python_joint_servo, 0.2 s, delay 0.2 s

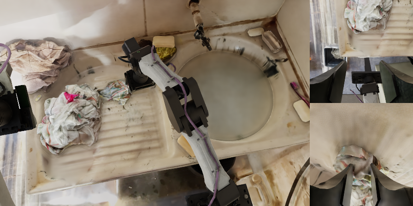R joints 20 147 122 -57 -4 101, 483 -7 -20, 11 12 -99, -98 -15 -13, 28. L joints 11 84 111 -88 6 10, 269 271 316, 49 -1 -87, -1 -100 1, 57. Camera -10 -13 946, 39 -7 -92, -19 -98 0
right.servo_j([0.343, 2.559, 2.128, -0.993, -0.071, 1.764])
right.gripper.move(0.028)
left.servo_j([0.197, 1.473, 1.939, -1.539, 0.103, 0.173])
left.gripper.move(0.057)

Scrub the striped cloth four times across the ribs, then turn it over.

right.servo_j([0.337, 2.580, 2.110, -1.025, 0.001, 1.779])
right.gripper.move(0.018)
left.gripper.move(0.058)
